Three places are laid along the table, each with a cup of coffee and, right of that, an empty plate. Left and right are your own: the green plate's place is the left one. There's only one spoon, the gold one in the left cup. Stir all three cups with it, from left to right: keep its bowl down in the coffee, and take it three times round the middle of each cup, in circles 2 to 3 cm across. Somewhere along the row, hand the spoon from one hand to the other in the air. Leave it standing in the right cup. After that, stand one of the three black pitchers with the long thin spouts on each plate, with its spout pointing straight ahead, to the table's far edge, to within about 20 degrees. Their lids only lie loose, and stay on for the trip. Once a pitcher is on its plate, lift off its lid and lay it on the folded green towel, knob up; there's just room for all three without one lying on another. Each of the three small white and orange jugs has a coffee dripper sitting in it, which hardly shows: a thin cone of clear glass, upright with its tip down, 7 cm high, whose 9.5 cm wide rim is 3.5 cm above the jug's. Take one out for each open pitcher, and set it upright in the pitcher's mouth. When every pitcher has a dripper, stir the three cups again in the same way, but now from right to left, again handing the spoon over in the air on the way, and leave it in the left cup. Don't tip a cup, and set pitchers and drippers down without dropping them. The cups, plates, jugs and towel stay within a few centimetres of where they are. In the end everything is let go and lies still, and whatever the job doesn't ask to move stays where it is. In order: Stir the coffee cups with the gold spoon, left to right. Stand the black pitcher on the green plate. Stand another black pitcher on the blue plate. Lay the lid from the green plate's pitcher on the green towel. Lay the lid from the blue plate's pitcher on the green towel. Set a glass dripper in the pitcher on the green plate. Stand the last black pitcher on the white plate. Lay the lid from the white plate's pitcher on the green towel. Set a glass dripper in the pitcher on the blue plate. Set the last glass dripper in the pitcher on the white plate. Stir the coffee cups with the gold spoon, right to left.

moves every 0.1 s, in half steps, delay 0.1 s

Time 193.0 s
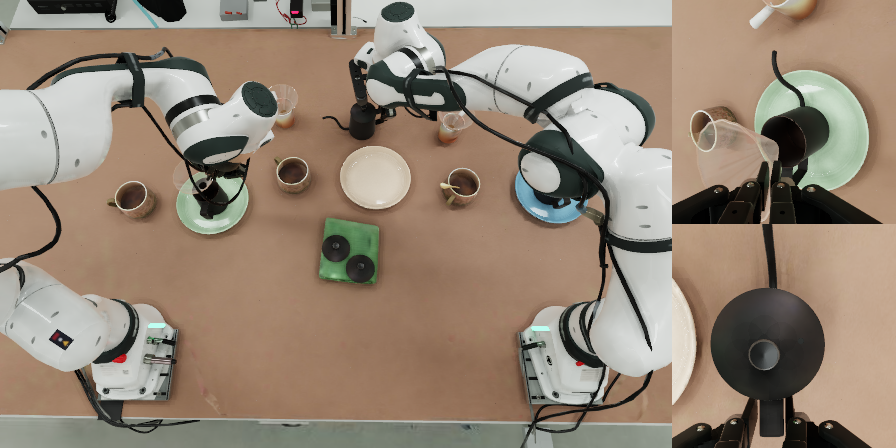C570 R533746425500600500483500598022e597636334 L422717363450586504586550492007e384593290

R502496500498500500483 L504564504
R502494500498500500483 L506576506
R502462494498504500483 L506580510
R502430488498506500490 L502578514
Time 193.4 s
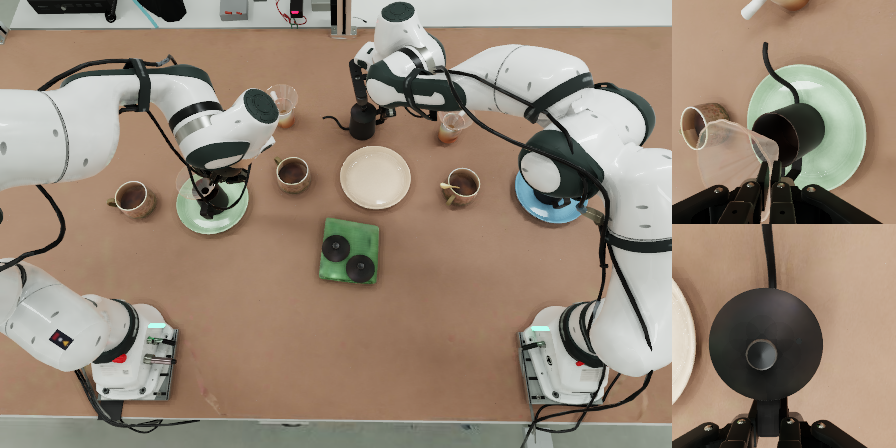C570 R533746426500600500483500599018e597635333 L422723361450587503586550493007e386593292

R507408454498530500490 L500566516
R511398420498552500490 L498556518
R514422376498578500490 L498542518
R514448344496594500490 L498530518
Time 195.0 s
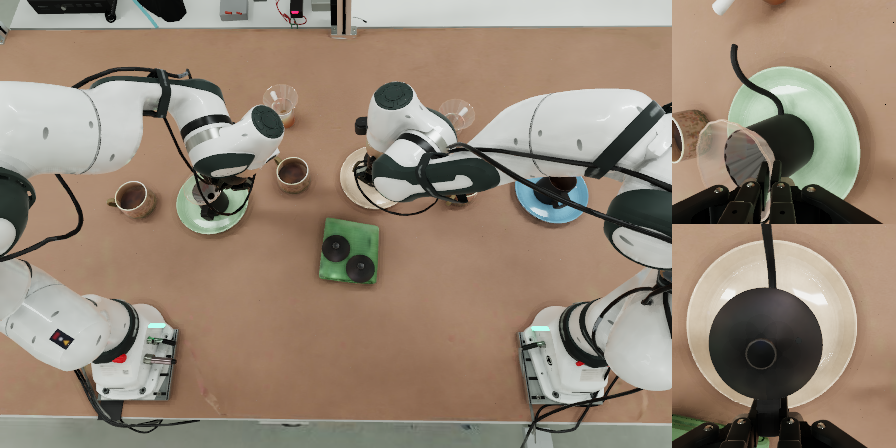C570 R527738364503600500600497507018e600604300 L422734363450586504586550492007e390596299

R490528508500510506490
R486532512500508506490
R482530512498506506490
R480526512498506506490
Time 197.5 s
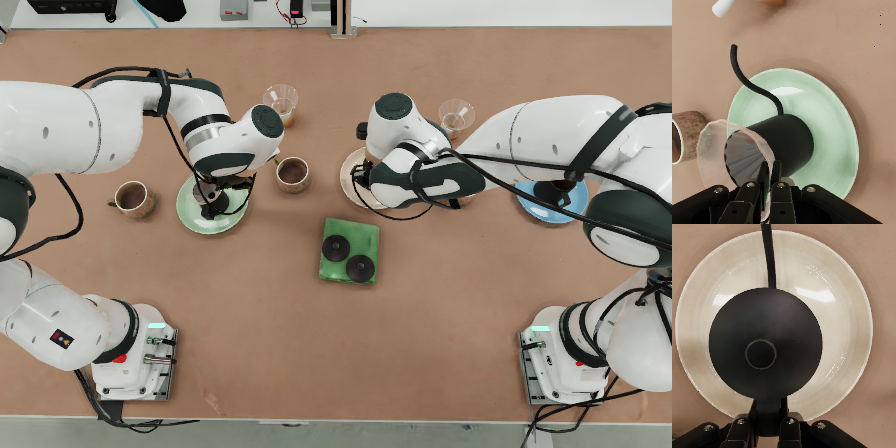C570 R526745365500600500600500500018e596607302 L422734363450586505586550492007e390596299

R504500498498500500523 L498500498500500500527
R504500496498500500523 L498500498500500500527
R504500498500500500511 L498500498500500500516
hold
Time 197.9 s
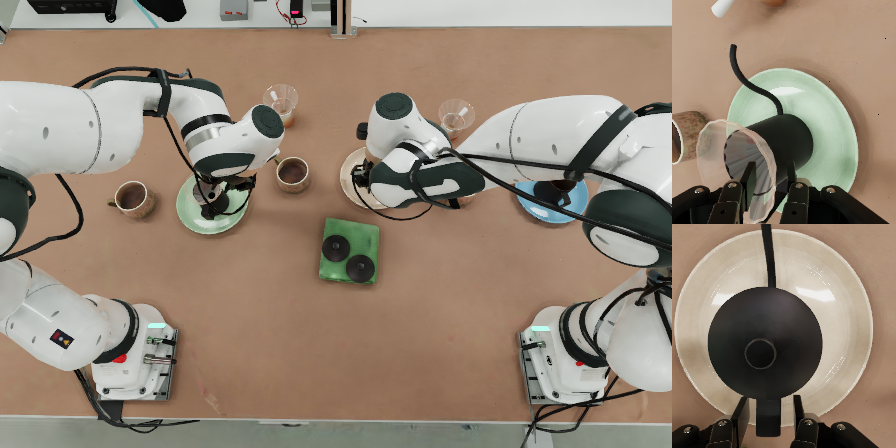C570 R526745365500600500600500500041e596607302 L422734363450586505586550492032e390596299

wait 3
R502498496
R500498496
R500498496
R500496498
R500494498 L500498498
R500492500 L500496498
R500458500 L518468498500498498500
R500424500 L534438499502496498500
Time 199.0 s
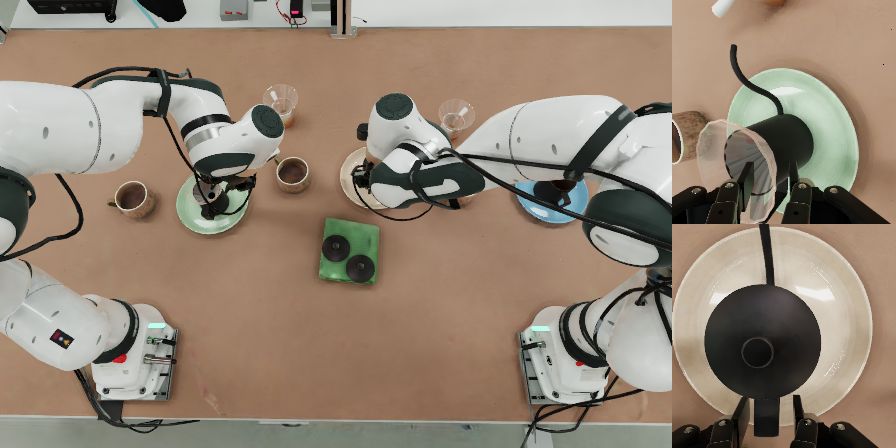C570 R526745365500600500600500500040e597606302 L422734363450587505586550492034e390596299

R502390512 L554408511512474488500
R504368522 L568386521520454476500
R505394558 L565398541527428460500
R505430588 L553416555531410448500
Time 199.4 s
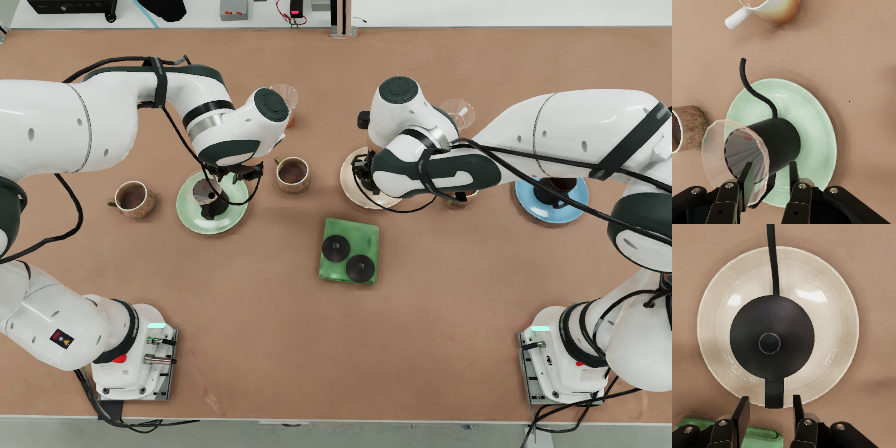C570 R525732366499600500600501500040e601603299 L430725366456590505590544507034e388595297

R503486590 L539440567527398440500
R501530580 L533456576523392434500
R495554554500500494500 L531464578513386432500
R491560534500500494500 L533466574505384432500
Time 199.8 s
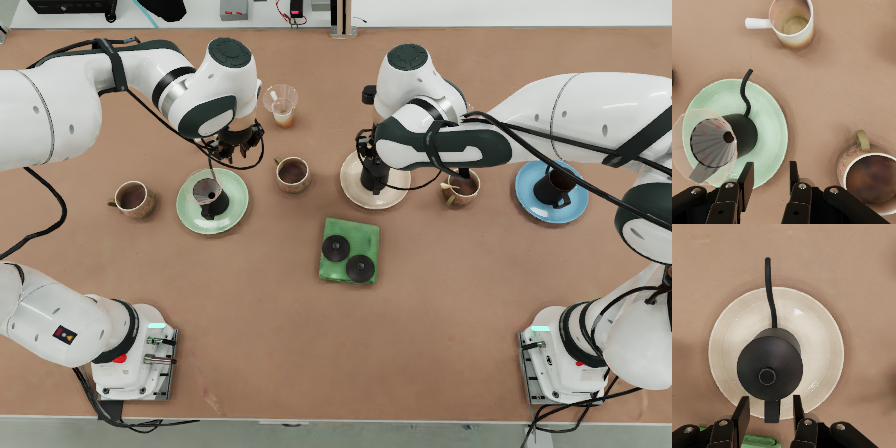C570 R527726376498600500600502500040e603602301 L438716377483599502581513557034e383593293

R484546524 L535466571495382434500
R484530522 L537464569487382436500
R484514520 L535464563481396446500
R484506520 L535468559479410454500
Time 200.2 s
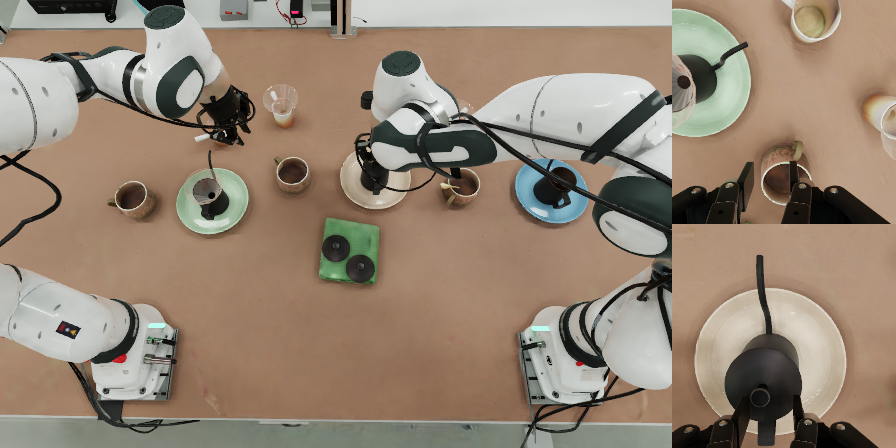C570 R528732377500600499600500499040e600605304 L442712388517599499535495594034e381593294

R484504520 L531476546484438468500
R486504518 L527484534490462480500
R486506518 L522490524494480488500
R488508516 L520492518498490492500
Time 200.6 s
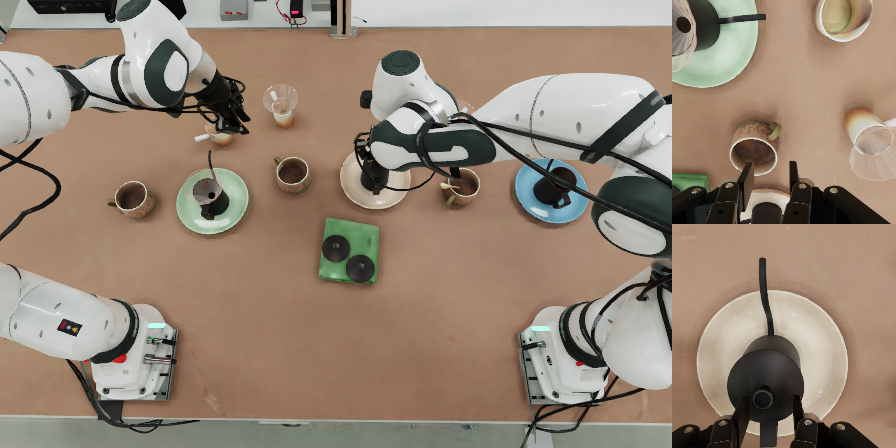C570 R527732378500600499600500500040e599606304 L444710393531595500504499600034e380593296

R492508512 L518492516498494494500
R496506508 L516492514500496494500
R498504506 L514492512500496494500
R502498502 L512494510
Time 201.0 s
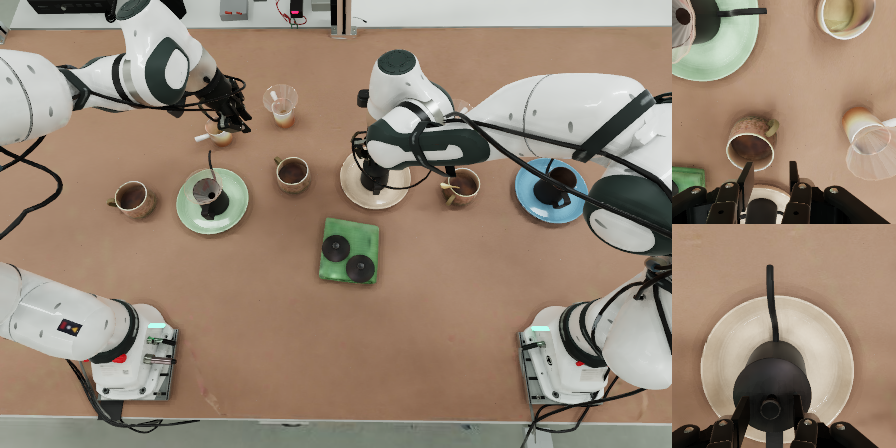C570 R526733380500600500600500500040e598607305 L445709394532595500501500600034e380593296

R502496500 L508498506
R504496500 L504500504
R504496498
R504496498
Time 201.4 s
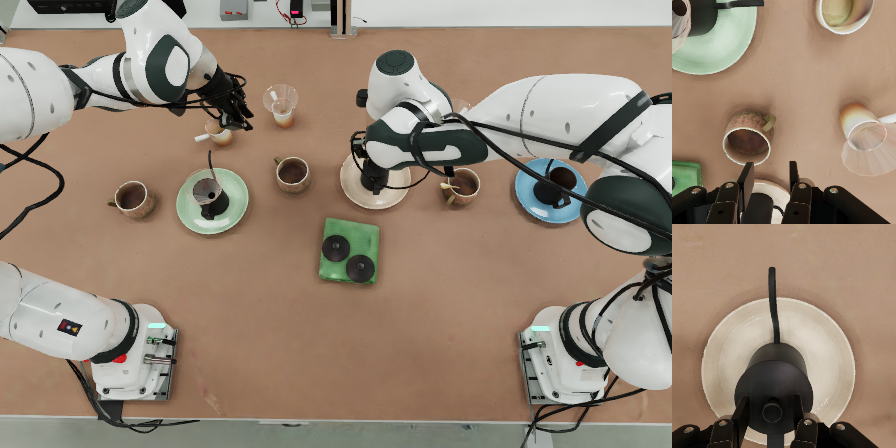C570 R525733380500600500600500500040e598607305 L446709395534594500500500600034e380594297

R504496498
R504496498
R504496498
R502496496
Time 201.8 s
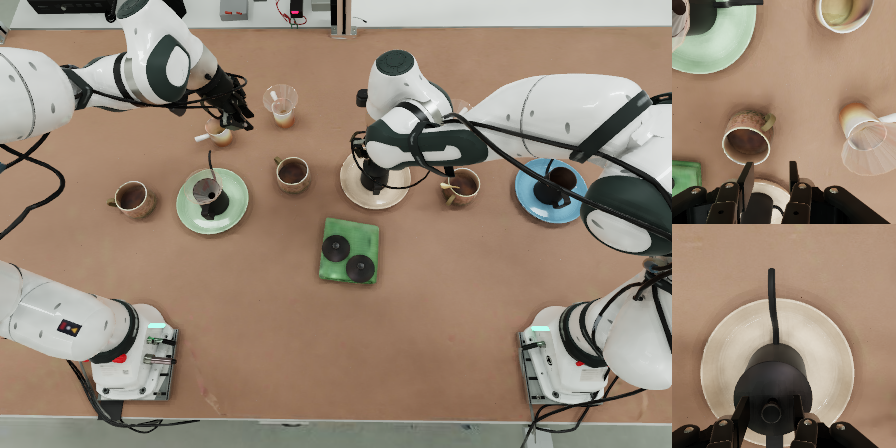C570 R526733380500600500600500500040e598607305 L446709395534594500500500600034e380594297

R502498496
R502498496
R502498496498500500460
R502498496498500500460
R502498496498500500463
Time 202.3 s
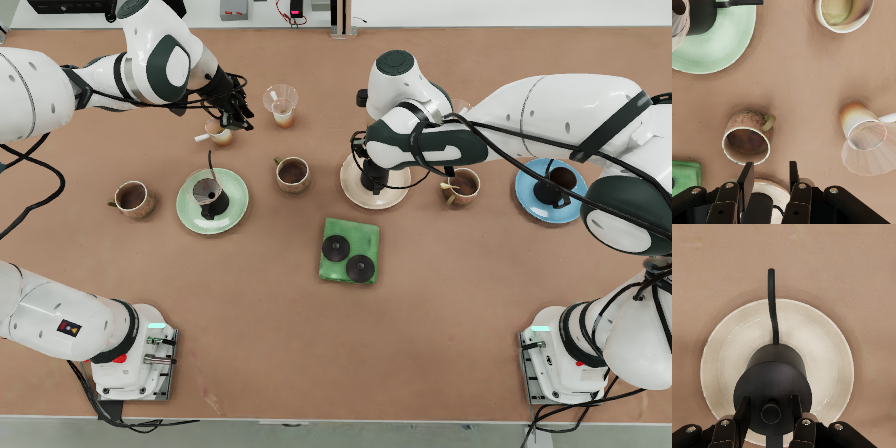C570 R526733380500600500600500500029e598607305 L446709395534594500500500600034e380594297

R502498496498500500480
R502498496498500500484
R502498496498500500484
R502498496498500500484
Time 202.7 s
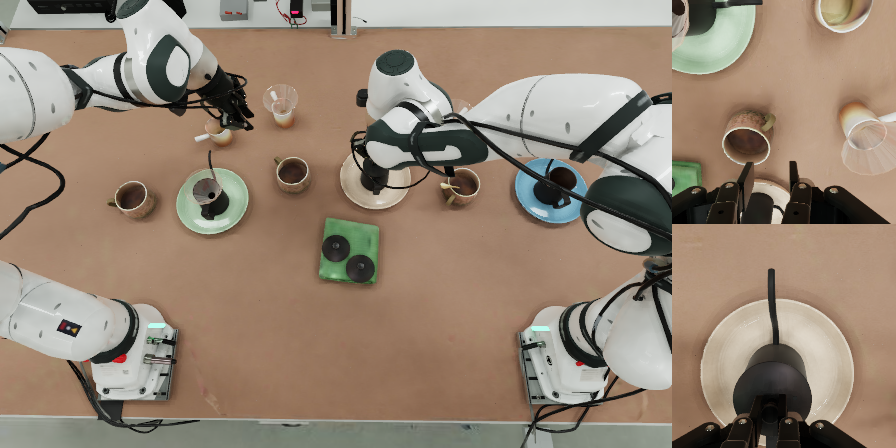C570 R526733380500600500600500500017e598607305 L446709395534594500500500600034e380594297

R502498496
R502498496
R502498496
hold
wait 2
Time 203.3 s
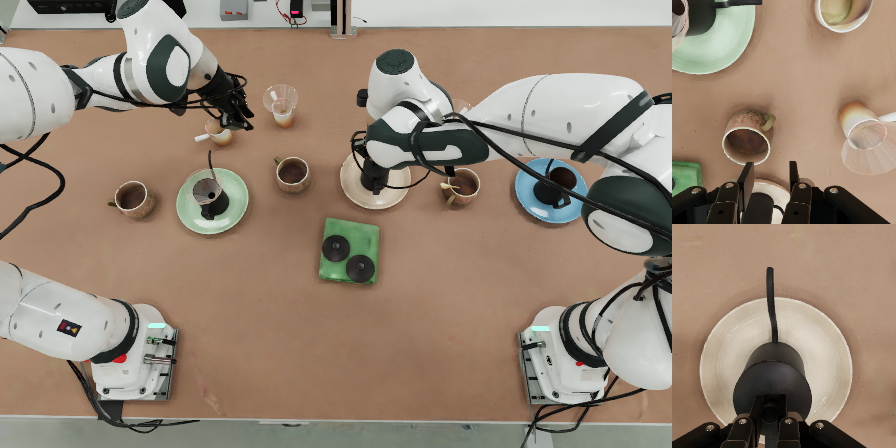C570 R526733380501600500600499500017e598607305 L446709395534594500500500600034e380594297

R500500500
R500496500
R498468488
R496440478
R487422438
R481416404
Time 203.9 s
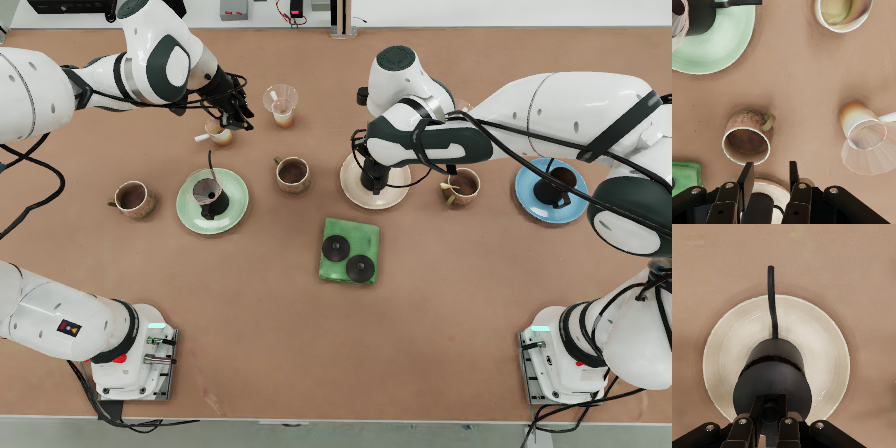C570 R526729378500600499600500501017e599605303 L446709395534594500500500600034e380594297

R476454366
R476494344
R480556338
R480600344506502498490
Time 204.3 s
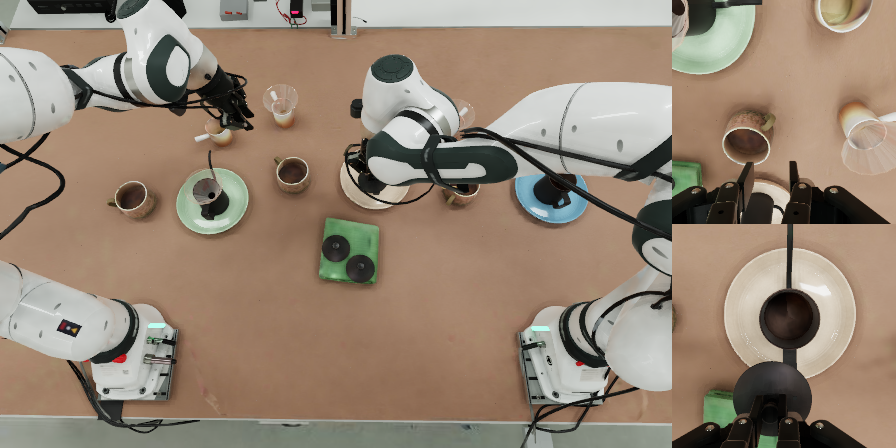C570 R521721359500600497600500501017e604600296 L446709395534594500500500600034e380594297

R482620372508502500490
R484622396508502500490
R485598442506500502490
R486578476
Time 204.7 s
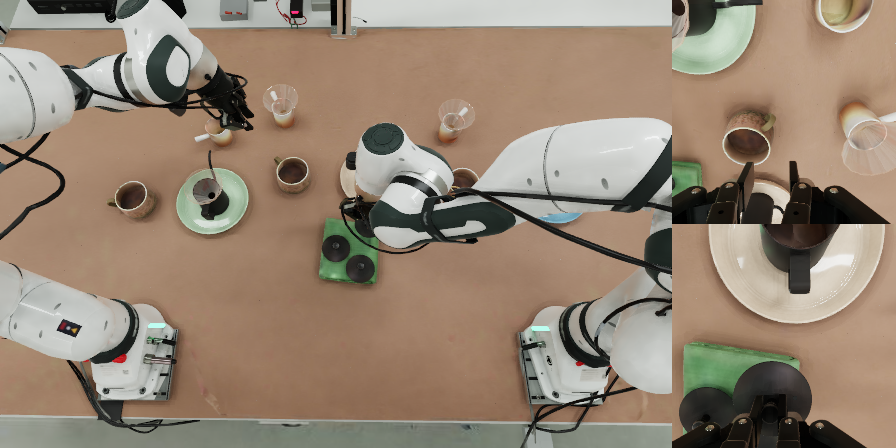C570 R519736337501600497600499501017e602599291 L446709395534594500500500600034e380594297

R484558504
R484548514506502502490
R484540514506502502490
R484534514506502502490
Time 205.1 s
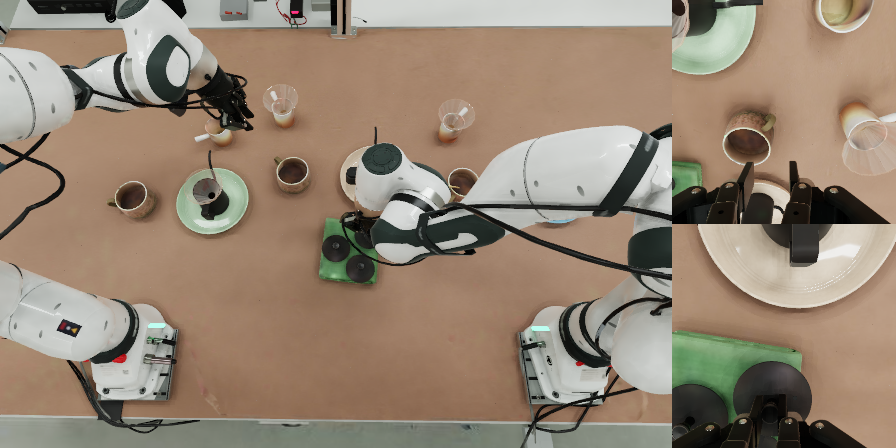C570 R519743334501600497600499501017e599601292 L446709395534594500500500600034e380594297

R484528514506502502490
R484522514506502502490
R484518514
R484518514
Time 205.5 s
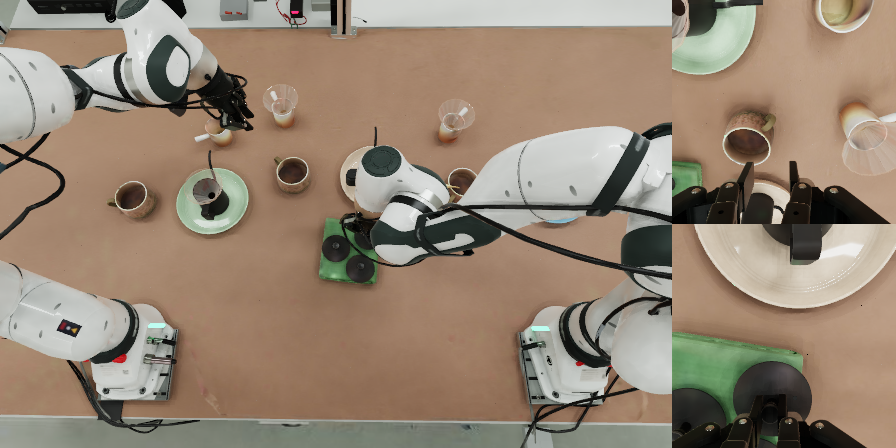C570 R519745334501600498600499501017e598602293 L446709395534594500500500600034e380594297

R484518514
R486516512
R490512508
R490506506
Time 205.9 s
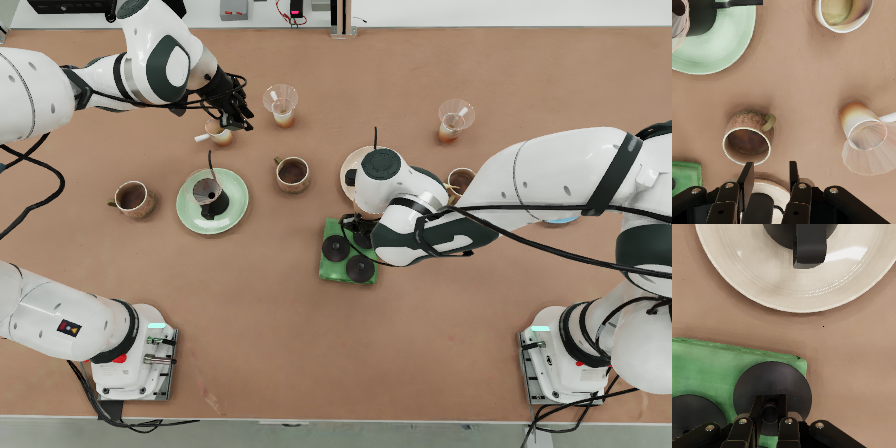C570 R518747335500600499600500500017e597603293 L446709395534594500500500600034e380594297

R492500506
R496498504
hold
hold
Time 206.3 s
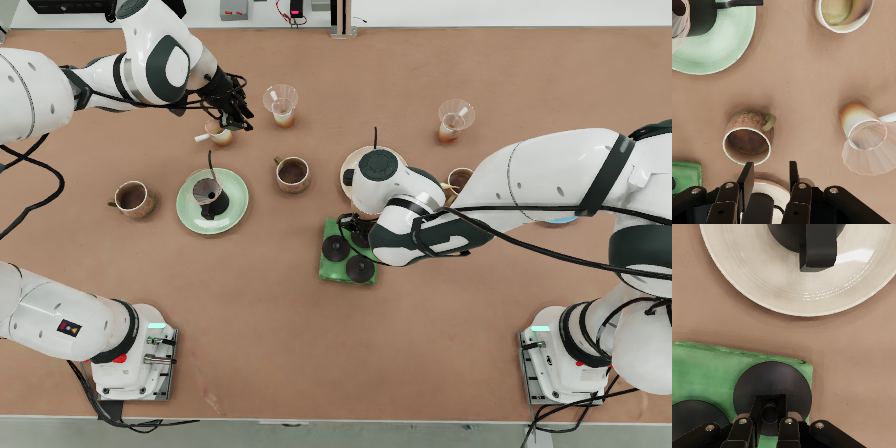C570 R517747336500600500600500500017e596603294 L446709395534594500500500600034e380594297

hold
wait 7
R502498498500500498518 L502502506502504500500
R502498498500500498518 L502506510506508500500
R502496498498500498518 L503520536522526500500
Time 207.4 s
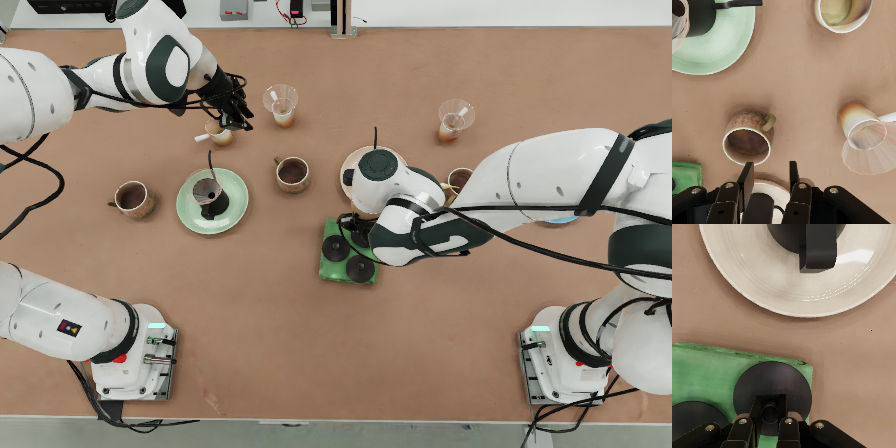C570 R517747336500600500600500500021e596603294 L446709396534594500501499600034e380594297

R500494498498500500508 L505536558536540497500
R504460504500498500500 L507554582552558501500
R506428508502496500500 L509570596560570505500
R535398537506482496500 L514578602566580513500
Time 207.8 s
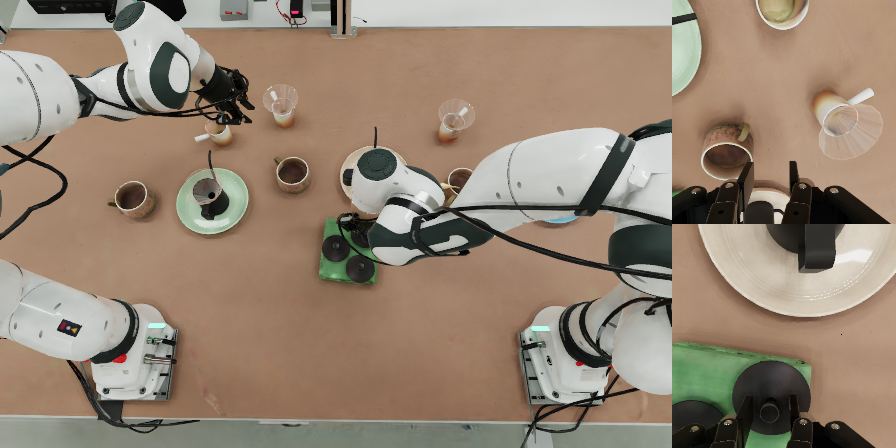C570 R517746336501600500600499500034e597603293 L445711404536592513522478595034e381595299

R561380565512468492500 L518578604568584517500
R593394597518452488500 L519566586556570517500
R616418618520444484500 L523550572542556515500
R628444624520438480500 L525530552524534508500
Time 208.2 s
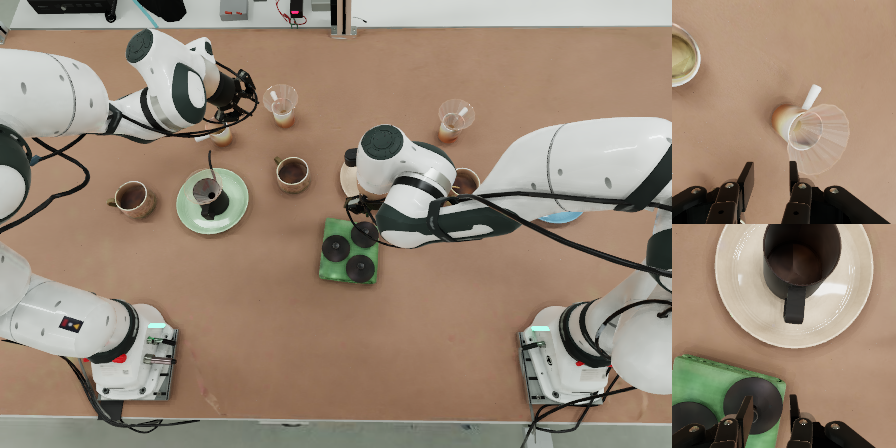C570 R524732347506599508599493515034e604598291 L444721416537588529558454567034e384598308

R634462622518436476500 L527512538512520502500
R634468618518434474500 L524506528504510498500
R630466616516434472500 L524502522
R628466618514434470500 L522504518
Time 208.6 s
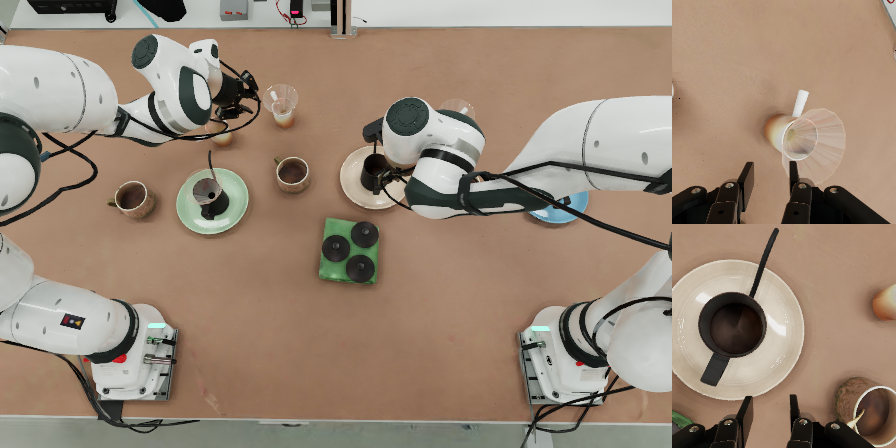C570 R543725369515596523587476542034e611596292 L445723419537587532566451556034e385600312

R626468618512434468500 L524506516
R624484622509434466500 L520508514
R620502626507434466500 L514510510
R592514601504446474500 L508508506
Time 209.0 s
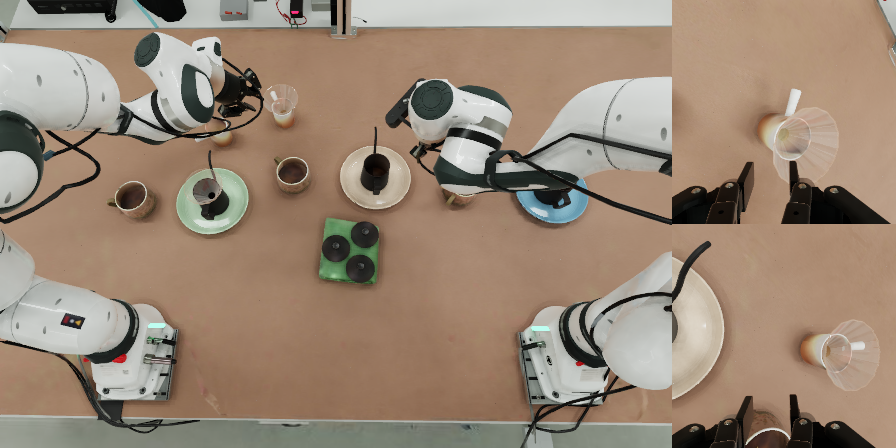C570 R564720390524590537564457564034e615595294 L447723421538587532567450555034e385601314

R565524575500458480500 L502504502
R529526538498472490500
R502522516498482496500 L498496496
R490516504498488500500 L498496494
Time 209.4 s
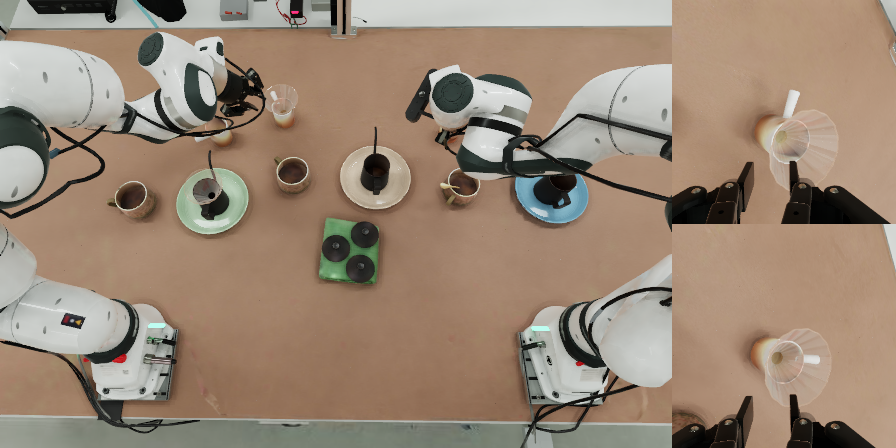C570 R576721402527586543547449572034e616596297 L448724422539587532566450556034e385602316

R488512502498490502500 L498496494
R488510502496490502500 L498496494
R488512502496490502500 L498494494
R492512500498494502500 L498494496
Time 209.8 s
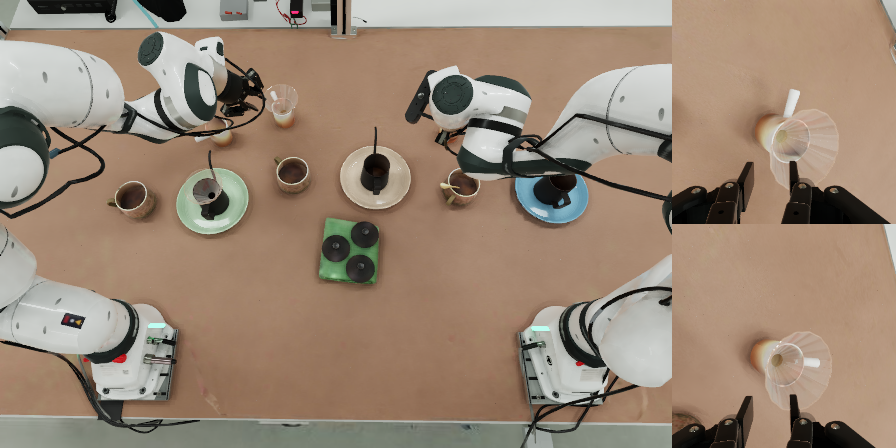C570 R575722402527586544544449574034e615596298 L448724422539587532566450556034e385602316

R496510500 L498494496
R500506500 L498494496
L498496496
L498498496
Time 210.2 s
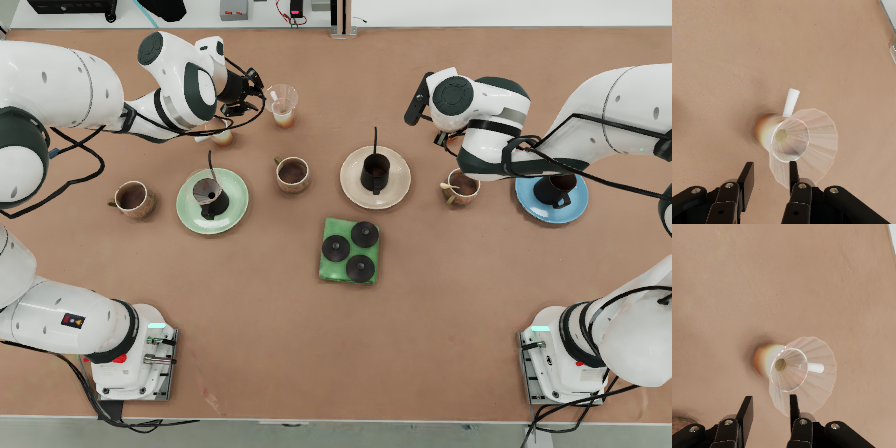C570 R574723403525586544543450575034e615597298 L448724422539587532566450555034e385602315

L498500496
L496502496
L496502496
L496502496
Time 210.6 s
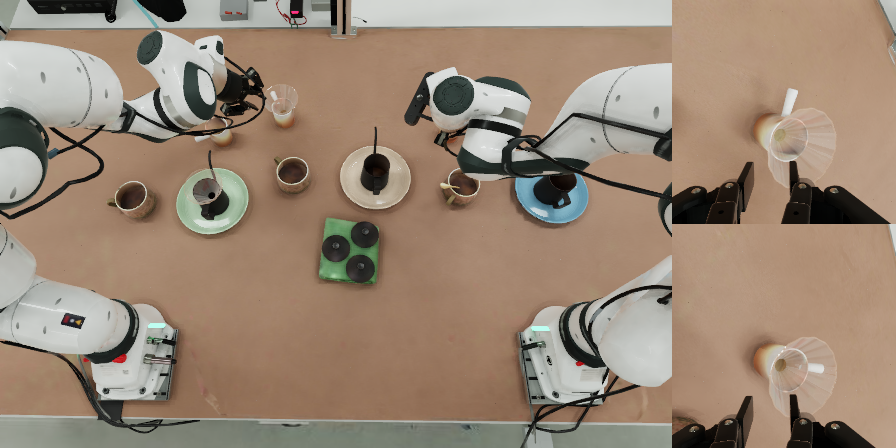C570 R574723403525586544543450575034e615597298 L448723422539587532566450555034e385602315

L498502496
L498502496
L498500496
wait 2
R502504502 L502506502
